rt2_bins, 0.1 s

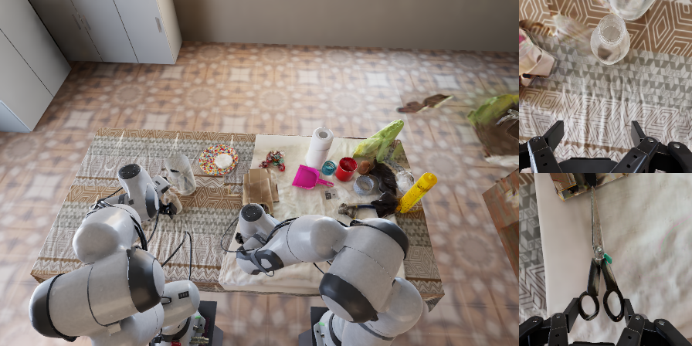R 280 40 61, 0 -1 -100, -25 -97 1, 62. L 358 423 147, 0 0 -100, 13 -99 0, 88. Camera -101 3 1229, 54 2 -84, 5 -100 1

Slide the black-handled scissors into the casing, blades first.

0 129 124 128 129 128 135 191 128 128 128 128 128 128 1
